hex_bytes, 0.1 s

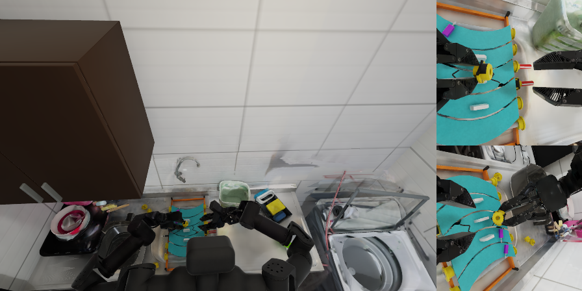R -70 1163 481, -77 64 6, 18 13 97, 42. L -189 1202 491, 49 85 21, 6 21 -98, 20. Camera 1352, 2 72 70, 100 -3 0

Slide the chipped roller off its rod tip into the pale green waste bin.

80481F7D07DA8128148D38C78208637DC8807F9FFF
